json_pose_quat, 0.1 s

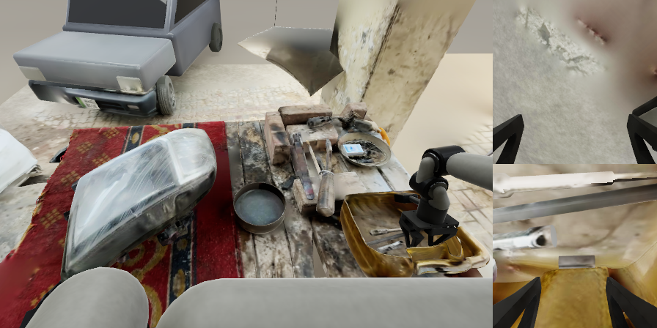R 351 -396 49, -36 -6 -93, 10 -99 3, 56. L -1 541 -101, -21 33 -92, 59 -70 -39, 89. Base. Camera 63 58 661, 69 1 -72, 0 -100 -1
{"right": {"position": [0.351, -0.396, 0.049], "rotation": [0.022, 0.982, 0.047, -0.184], "gripper": 0.056}, "left": {"position": [-0.001, 0.541, -0.101], "rotation": [0.196, -0.922, -0.330, 0.045], "gripper": 0.089}, "base": [0.000, 0.000, 0.000]}

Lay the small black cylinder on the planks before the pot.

{"right": {"position": [0.348, -0.397, 0.047], "rotation": [0.022, 0.980, 0.047, -0.193], "gripper": 0.016}}
